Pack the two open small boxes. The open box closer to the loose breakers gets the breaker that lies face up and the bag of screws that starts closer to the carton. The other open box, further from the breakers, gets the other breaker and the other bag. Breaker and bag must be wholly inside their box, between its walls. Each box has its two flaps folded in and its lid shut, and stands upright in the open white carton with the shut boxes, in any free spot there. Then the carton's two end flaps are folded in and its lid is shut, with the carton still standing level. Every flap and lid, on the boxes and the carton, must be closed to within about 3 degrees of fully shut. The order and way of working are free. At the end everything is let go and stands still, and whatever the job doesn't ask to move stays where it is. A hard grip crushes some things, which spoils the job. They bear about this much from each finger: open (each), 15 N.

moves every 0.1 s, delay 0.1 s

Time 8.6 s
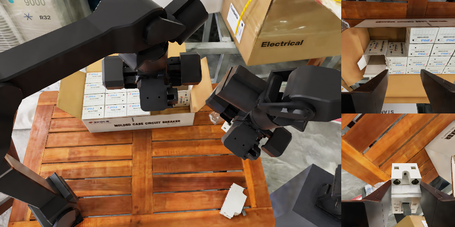C559 R537635323480591535428462558028 L494618339496594535400499493044

R464498491488528539500
R464497491485526540500
R464497491482524539500
R464497491479522539500
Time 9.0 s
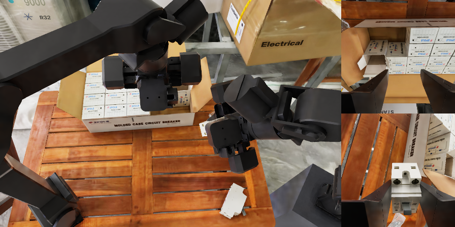C559 R524635320448577536483449584028 L494618339496594535400499493044

R467498491475520538500
R470499492474518538500
R471508492478512536500
R471516492483507534500
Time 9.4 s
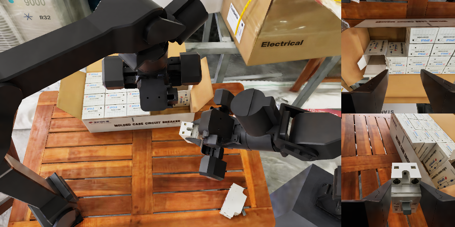C559 R512635318422553533528482594028 L494618339496594535400499493044

R484525495492502523500
R495530498499500513500
R500520500502500504500
R500506500
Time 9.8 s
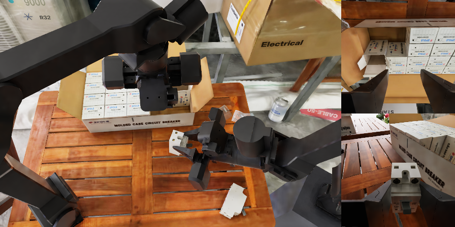C559 R507645316411532533534500594028 L494618339496594535400499493044

hold
hold
hold
hold
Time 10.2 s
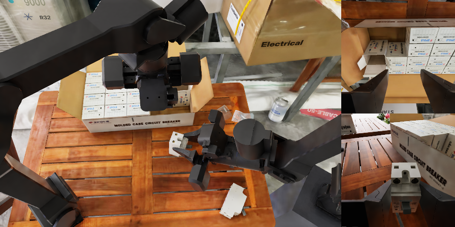C559 R507646316411532533534499594028 L494618339496594535400499493044

R500502499
R500504500
R500505499
R500504500
R500505500
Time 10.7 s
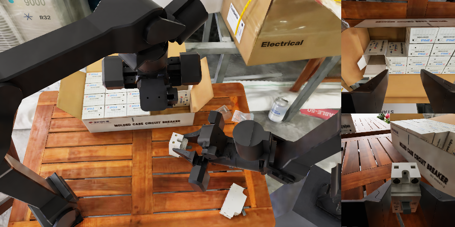C559 R506647316411532533534499594028 L494618339496594535400499493044

R501505500
R500500500
hold
hold
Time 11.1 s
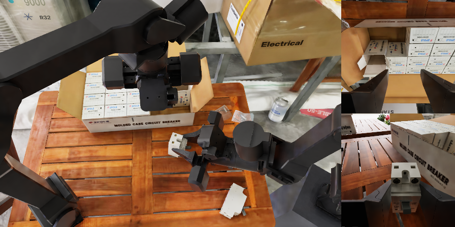C559 R506647316411531533534499594028 L494618339496594535400499493044

hold
hold
R501502501500500500516
R501501500500500500516
R500500500500500500510
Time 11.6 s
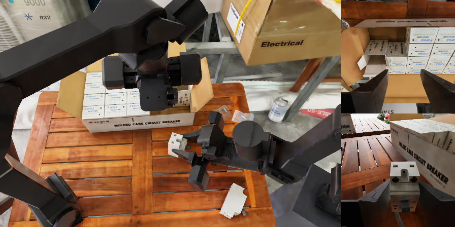C559 R506648317411532533535499594040 L494618339496594535400499493044

hold
R516488495500500501508
R533479488500500501508
R538463487500500500505
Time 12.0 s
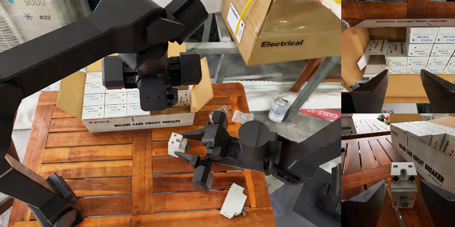C559 R510645315411531533535499594048 L494618339496594535400499493044

R534450489
R527463500491506498500
R521478510482511498500
R515492515471516499500
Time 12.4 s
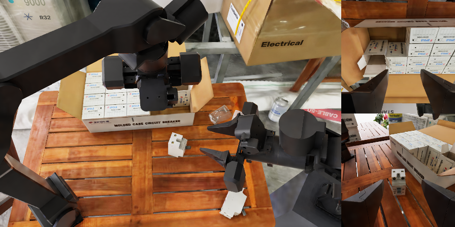C559 R523630313413535535539505592051 L494618339496594535400499493044

R512500514464519499500
R510506515461522499500
R509506516462524499500
R510508518463527499500
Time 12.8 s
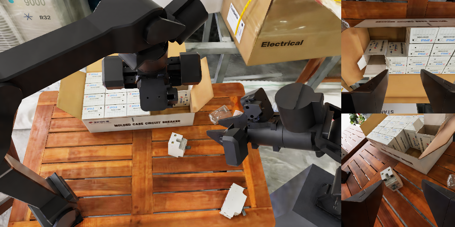C559 R528630319424554537562544564051 L494618339496594535400499493044

R511510519463529499500
R512511520463531499500
R511511519464532500500
R511511519465534500500
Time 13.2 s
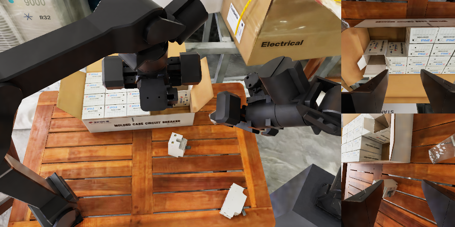C559 R533634326440573532578562505051 L494618339496594535400499493044

R511511519466535500500
R511510519466537499500 L508509482500508500500
R510510519467538499500 L517519464500517500500
R511510519468539498500 L522525454499522501500
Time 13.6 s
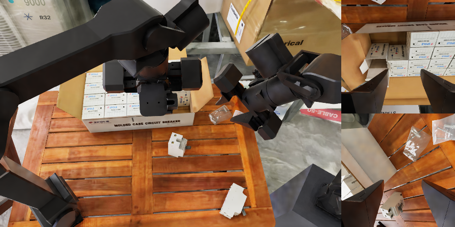C559 R538639333454586521564549440051 L495620335499594535400499500044

R511510518468539498500 L522524454500522501500
R511510519469541497500 L521523454500522500500
R510509519470541496500 L521523455500523500500
R506505511482524497500 L512513474500513500500
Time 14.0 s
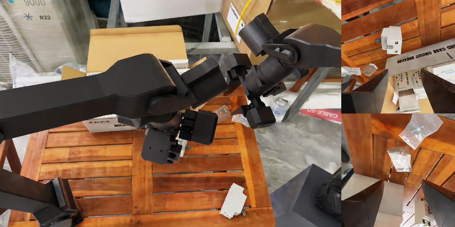C559 R542642339465594504518511402051 L504629316509594533405498531044

R502502503494508499500 L504504492500504500500
hold
hold
hold
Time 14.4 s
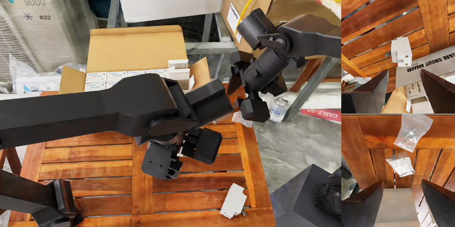C559 R542643341467594499504501400051 L506632312511594532408498538044

hold
R495515500 L501511504500499500500
R489529499 L502523508500497500500
R487533498499499500495 L502529511500496500500
R489528499499499500494 L503528511500496499500
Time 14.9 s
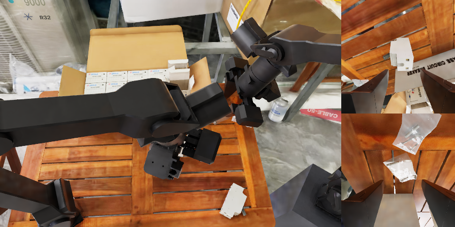C559 R540650341467594499504501400049 L506637314511594533407498536044

R493520499 L501517506
R495513500 L501506502
R497506500 L501500500500500500471
R499502500 L500500500500500500471
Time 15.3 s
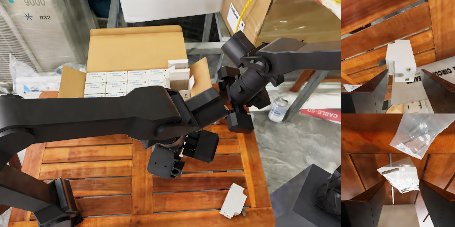C559 R537657341467594499505500400044 L506643316510594533406498534037

L500500500500500500485
L500500500500500500492
L500500500500500500492
L500500500500500500492
R500500500500500500477
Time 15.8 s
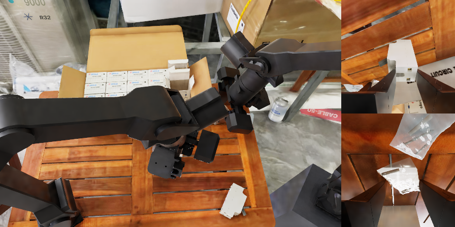C559 R537658341467594499505500400044 L507643316510594533406498534023

R500500500500500500477
R500500500500500500489
hold
hold
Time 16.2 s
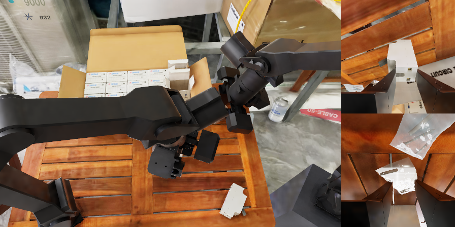C559 R537658341467594499505500400026 L507643316510594533406498534023

hold
R500500500500500500506 L500479500
L499458499
R506485500 L498443500500499500490
R512471500 L498440502500498500490
R518463506 L501452519500490500490
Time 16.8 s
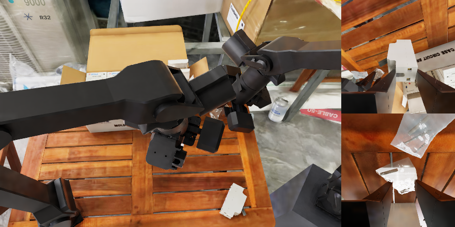C559 R538654341467594499504500400027 L506626316510594533406498533023

R523464508 L501467533500483500490
R528464514 L503485550500478500490
R533465517501499500500 L504493560500476499490
R534465518 L503502557500481500490
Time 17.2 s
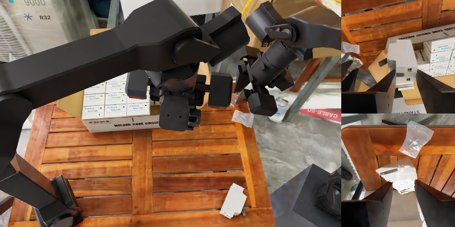C559 R548640345467594498505500400027 L508615331502594534400498509023

R533466518501498500500 L502505549500488500490
R520479510 L501509540500495500490
R506494503 L499512534
L499508519
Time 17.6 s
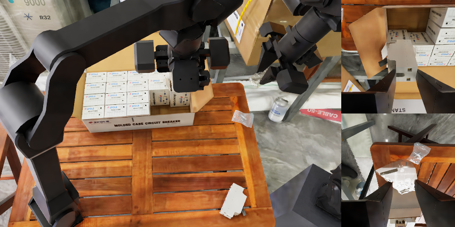C559 R559629350467594499507501400027 L508618350496594534400498493023

L501502506
hold
hold
hold
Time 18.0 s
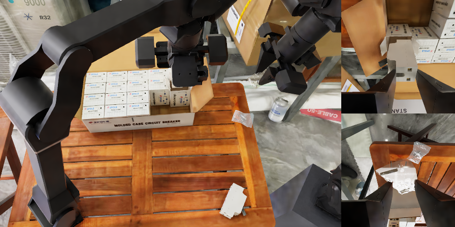C559 R559629350467594499507501400027 L508619353496594534400498494023

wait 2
L500502500
L499503501500499500490
L499505500
L500505500499499500490
L500505501
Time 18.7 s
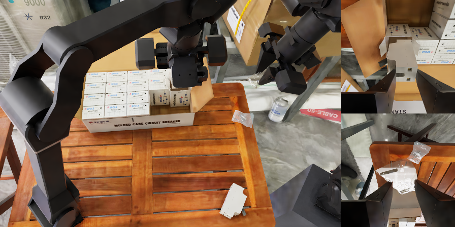C559 R558629350467594499507501400027 L508620354496594534400498493023

L500505501
L500506500
L500506499
L500505500
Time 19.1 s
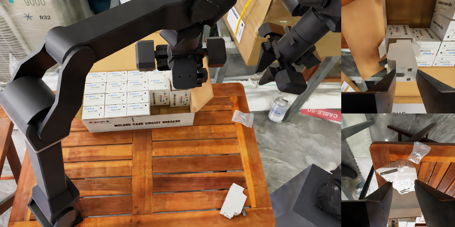C559 R558629350467594499507501400027 L508622354496594533400498492023

L500505499
L500503499
L500502499
hold
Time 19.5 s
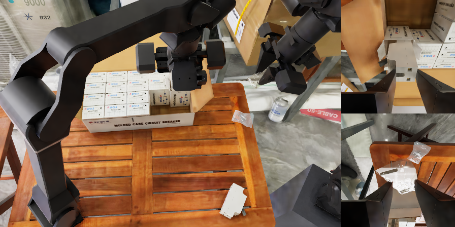C559 R558629350467594499507501400027 L508624354496594533400498492023

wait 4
L498509500
L496517501
L498524500
L500526501
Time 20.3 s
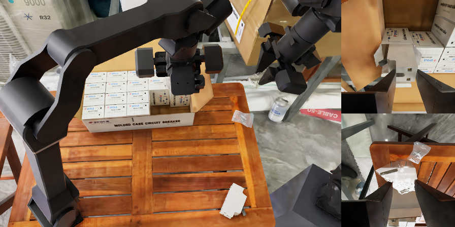C559 R558629350467594499507501400027 L507628354496594533400498492023

L500520500
L500514501
L500506500
L500502500
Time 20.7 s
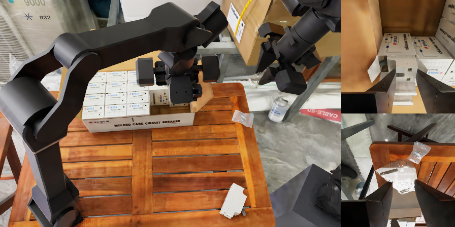C559 R558629350467594499507501400027 L507635354496594533400498492023

hold
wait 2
L501501500500499500508
L501500500
L501499500500500500514
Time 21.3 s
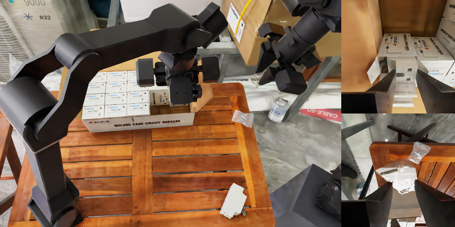C559 R558629350467594499507501400027 L507636354496594533400498492024

L501500500500500500505
hold
L501500500500500500494
L500500500500500500506
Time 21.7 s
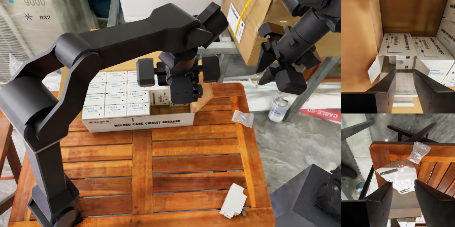C559 R559629350467594499507501400027 L507636354496594533400498492027

hold
hold
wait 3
L497482496
L494462492
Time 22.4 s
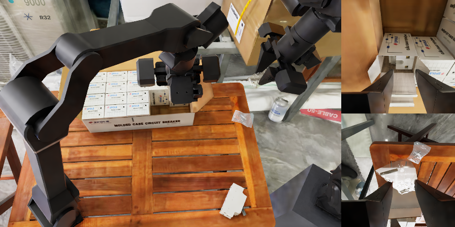C559 R558629350467594499507501400027 L507635354496594533400499492029

R476498500504498499500 L472464485500501500515
R451496500508496498500 L449478479500501501515
R437494499509497499500 L436486479501500501522
R438493500510499501500 L434487478501501500512
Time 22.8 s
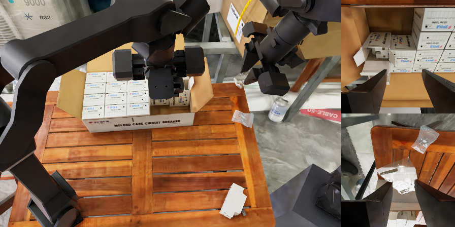C559 R546628350468595504510507401027 L493622348496594534400498492049

R438492500510502503500 L461493486501501500508
R438492500510503504500 L488498495
R463496500505502503500
R488498500
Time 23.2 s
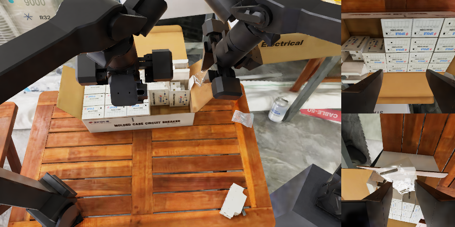C559 R522626350466592516508520402027 L480620343496594535400498493059

hold
hold
hold
R486511502500501500500
R472522503500502499500
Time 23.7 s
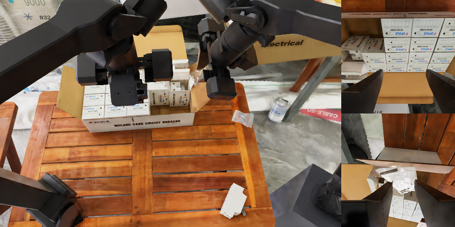C559 R520627350465592517508521403027 L480620343496594535400499493059

R477525504
R488520505
R498511504
R499504501
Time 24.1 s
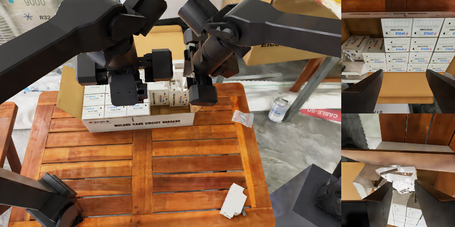C559 R513635352466593518506521402027 L480619343496594535400499493059

R501500500500500500514
hold
R501500500500500500496
R500499501500500500487
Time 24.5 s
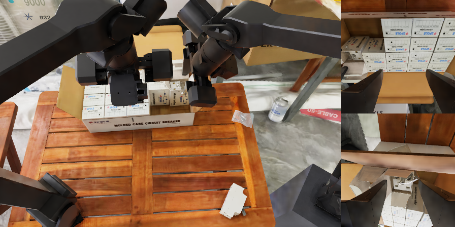C559 R513636352466593517506520402036 L480619343496594535400499493059

hold
R501500500500500500505
hold
hold
